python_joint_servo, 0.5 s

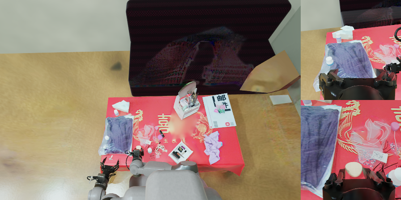R joints -32 90 -61 69 81 1 69, 402 144 40, 61 3 -79, 5 -100 0, 41. L joints 118 -64 -44 -119 -24 7 7, 295 321 198, 82 -12 -56, -16 -99 -2, 88. Camera 62 21 1518, 48 1 -88, -1 -100 -2
right.servo_j([-0.553, 1.576, -1.063, 1.209, 1.418, 0.015, 1.196])
right.gripper.move(0.041)
left.servo_j([2.061, -1.114, -0.761, -2.073, -0.413, 0.125, 0.119])
left.gripper.move(0.088)

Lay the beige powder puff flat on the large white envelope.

right.servo_j([-0.537, 1.437, -0.972, 1.457, 1.423, -0.066, 1.294])
right.gripper.move(0.028)
